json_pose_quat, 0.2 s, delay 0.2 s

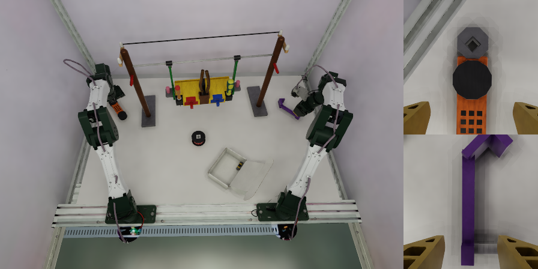R 469 -460 58, 25 28 -93, 72 -69 -1, 42. L 549 465 57, 32 24 -91, 60 -80 0, 70. Camera -172 10 950, 50 0 -87, -1 -100 -1
{"right": {"position": [0.469, -0.460, 0.058], "rotation": [0.078, -0.902, -0.386, -0.175], "gripper": 0.042}, "left": {"position": [0.549, 0.465, 0.057], "rotation": [0.065, -0.928, -0.311, -0.197], "gripper": 0.070}}

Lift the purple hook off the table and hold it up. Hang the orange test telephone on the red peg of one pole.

{"right": {"position": [0.471, -0.451, 0.028], "rotation": [0.080, -0.904, -0.383, -0.171], "gripper": 0.041}, "left": {"position": [0.562, 0.472, 0.029], "rotation": [0.064, -0.932, -0.304, -0.189], "gripper": 0.071}}
